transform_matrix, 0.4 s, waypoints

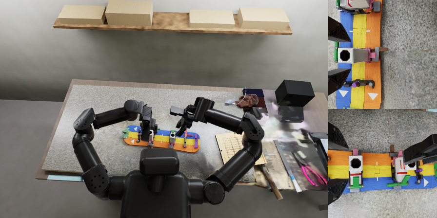R 411 -99 177, -8 35 -93, 99 -9 -12, 56. L 411 80 146, 6 0 -100, 6 100 0, 50. Camera -151 -37 1344, 53 2 -85, 5 -100 0
right matrix: 0.126 0.989 -0.084 0.411 0.932 -0.089 0.352 -0.099 0.340 -0.122 -0.932 0.177; gripper: 0.056
left matrix: -0.996 0.062 0.064 0.411 0.062 0.998 -0.003 0.080 -0.064 0.001 -0.998 0.146; gripper: 0.050

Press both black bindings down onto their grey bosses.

right matrix: 0.118 0.988 -0.101 0.406 0.934 -0.076 0.350 -0.084 0.338 -0.135 -0.931 0.136; gripper: 0.057
left matrix: -0.996 0.062 0.060 0.413 0.062 0.998 -0.001 0.081 -0.060 0.003 -0.998 0.111; gripper: 0.052
